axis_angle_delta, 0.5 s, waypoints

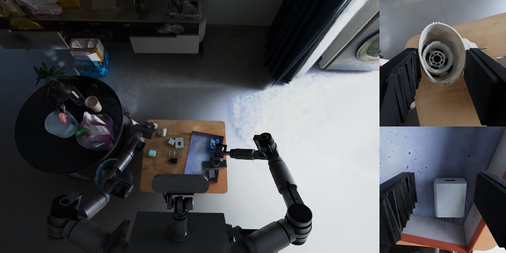R 324 -175 65, 2 2 -100, 9 -100 -2, 52. L 605 240 68, 59 -19 -79, -29 -96 1, 39. Camera 63 -20 1529, 35 -1 -94, 2 -100 1

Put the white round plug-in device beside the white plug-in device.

right position: 0.0 0.0 0.0; rotation: -0.99 -0.11 0.04 0.6; gripper: 5.1
left position: 0.1 0.0 -1.0; rotation: 0.55 -0.08 0.83 1.1; gripper: 6.0
